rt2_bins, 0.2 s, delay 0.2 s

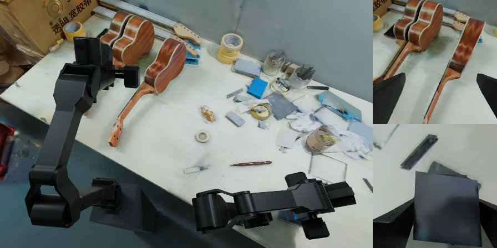R 45 -413 68, 9 -41 -91, -97 -24 1, 63. L 352 238 289, 77 2 -63, 2 -100 -1, 86. Camera -102 -23 828, 47 3 -88, 10 -99 2

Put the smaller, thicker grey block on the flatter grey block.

0 128 128 124 128 128 128 90 128 128 128 128 128 128 0
